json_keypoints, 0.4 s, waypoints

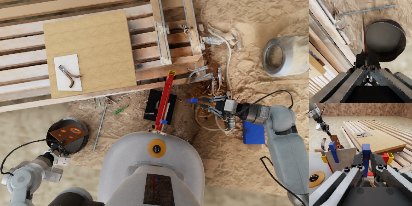R 347 -115 510, 10 97 -21, 99 -10 1, 14. L 83 461 314, 33 8 -94, -92 26 -30, 4. Camera 258 37 1233, 8 1 -100, 13 -99 0
{"right": {"points": [334.6, -231.8, 534.3, 330.2, -113.3, 509.5, 363.9, -116.9, 509.7]}, "left": {"points": [43.8, 451.3, 427.1, 72.4, 463.8, 310.6, 94.3, 457.4, 317.8]}}

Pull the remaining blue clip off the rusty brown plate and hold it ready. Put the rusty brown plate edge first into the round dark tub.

{"right": {"points": [335.0, -231.8, 534.4, 337.4, -114.0, 509.6, 357.3, -116.1, 509.7]}, "left": {"points": [-24.3, 493.9, 402.3, 17.8, 520.8, 292.7, 35.8, 517.1, 300.5]}}
